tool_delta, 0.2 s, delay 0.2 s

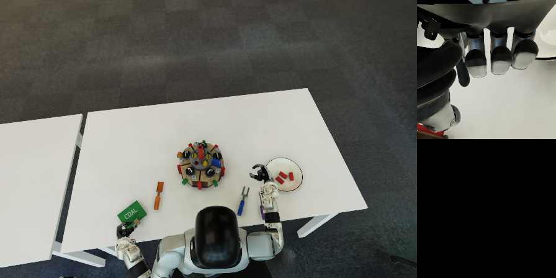R 187 1039 507, -75 53 40, -51 -9 -85, 31, tips -13 -75 136, -14 -119 135, 2 -82 86, 16 -84 82, 28 -86 76. L -348 1063 271, 43 40 81, -86 46 23, 30, tips 15 75 136, 13 119 134, 17 82 84, 30 83 78, 44 87 71. Camera 1121, -2 83 56, 100 2 0

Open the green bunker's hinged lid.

R500500500500500500502t500500500i500500500m500500500r500500500 L507500496498499495504t500500500i500500500r500500500
